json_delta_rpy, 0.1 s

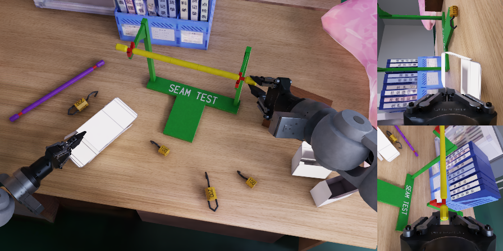R 564 -45 336, 62 53 -58, 70 -5 71, 15. L 455 375 57, 85 -51 -12, -11 6 -99, 2. Camera 92 -6 1163, 38 8 -92, 21 -98 0

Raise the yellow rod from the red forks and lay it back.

{"right": {"position": {"x": -2.5, "y": -4.2, "z": 0.2}, "rotation": {"roll": 0.1, "pitch": 0.1, "yaw": 1.0}, "grip": 0.00}, "left": {"grip": 0.00}}
